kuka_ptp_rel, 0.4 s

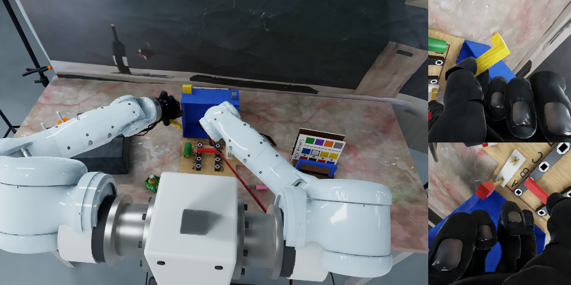R joints -56 -80 41 -88 -86 7 63, 480 -7 111, -18 2 -98, -98 2 18, 22, tips -28 -126 201, -5 -157 188, -7 -127 124, 12 -123 117, 18 -112 91. L joints 47 -39 -27 -101 64 1 -25, 518 143 156, 12 -13 -98, 92 -36 16, 8, tips 1 137 205, 12 143 191, 4 121 123, 13 120 110, 28 119 94. Camera -191 -32 915, 64 2 -77, 7 -100 3

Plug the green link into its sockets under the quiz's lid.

R: PTP_REL {A1 -7.71, A2 15.34, A3 10.46, A4 -20.98, A5 6.75, A6 -0.26, A7 6.35}
R: GRIP(24.9)
L: PTP_REL {A1 9.94, A2 -17.63, A3 9.35, A4 -0.01, A5 35.85, A6 37.26, A7 -19.30}
L: GRIP(2.5)
